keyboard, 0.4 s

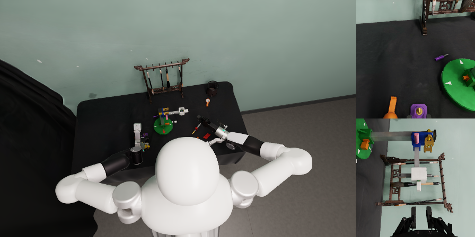R 111 1072 516, -80 -2 61, 3 -100 1, 18. L -262 1215 445, -3 71 71, 100 0 4, 26. Camera 1267, -2 90 43, 100 2 0

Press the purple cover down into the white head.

L> f10 w10
